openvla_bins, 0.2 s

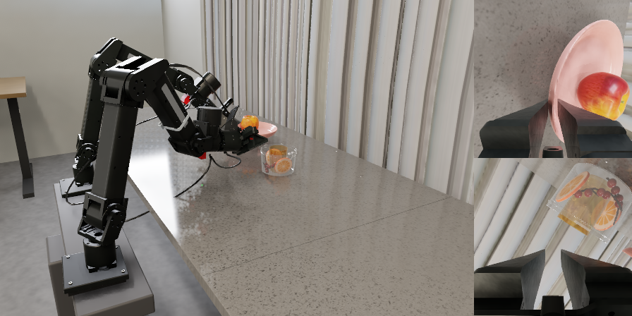R 73 -46 1132, 86 -2 51, -49 26 83, 18. L -31 -95 1412, 60 62 50, 69 -72 6, 11. Camera 457, 0 -94 -34

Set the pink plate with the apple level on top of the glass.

121 133 108 128 129 128 52 131 124 108 128 137 131 0
